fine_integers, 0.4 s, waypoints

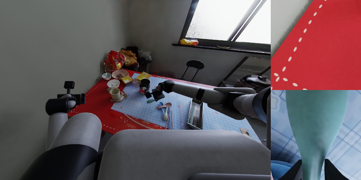R 507 -120 64, 1 1 -100, 95 31 2, 18. L 410 468 200, 70 33 -63, 25 -94 -22, 89. Base. Camera 61 59 627, 71 1 -71, 1 -100 0
50653,-12042,6384,18384,25380,218,1789,41013,46756,20001,-25857,-1982,-11507,8928,0,0,0

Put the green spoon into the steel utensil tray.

50833,-12157,8112,18343,25336,251,0,41028,46758,20008,-25847,-1977,-11509,8927,-2,0,-6
